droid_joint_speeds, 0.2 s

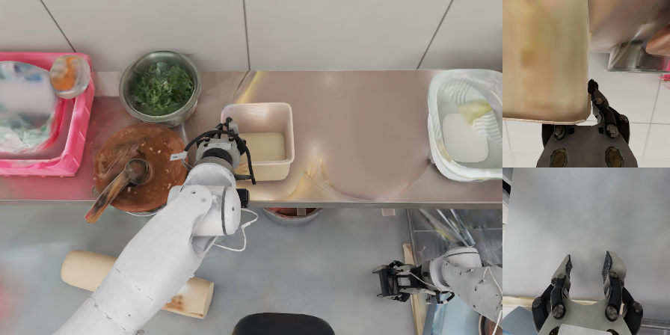R joints -134 37 90 -95 -55 -35 -41, 320 -291 44, -6 71 -70, 100 8 0, 59. L joints 95 76 -128 -89 101 -36 26, 543 98 545, 84 -4 -55, 0 100 -7, 4. Camera 144 0 1324, 38 5 -92, 3 -100 -5

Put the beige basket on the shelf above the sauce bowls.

[0.00, 0.00, 0.00, 0.00, 0.00, 0.00, 0.00, 0.51, 0.02, -0.02, 0.00, -0.08, 0.00, 0.00, -0.12, 1.00]
